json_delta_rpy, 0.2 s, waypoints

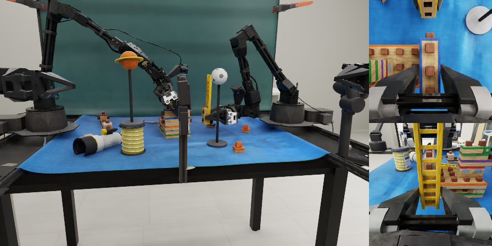R -16 -123 78, -11 99 1, 99 11 0, 31. L -31 -2 98, 4 -51 -86, -100 -10 1, 31. Camera -979 107 274, 96 -14 -22, -15 -99 0

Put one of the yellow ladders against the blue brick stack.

{"right": {"position": {"x": -3.3, "y": 18.0, "z": -1.4}, "rotation": {"roll": 0.7, "pitch": 0.1, "yaw": 0.2}, "grip": 0.36}, "left": {"position": {"x": 0.1, "y": 0.3, "z": 0.0}, "rotation": {"roll": -0.3, "pitch": -0.3, "yaw": -0.4}, "grip": 0.36}}
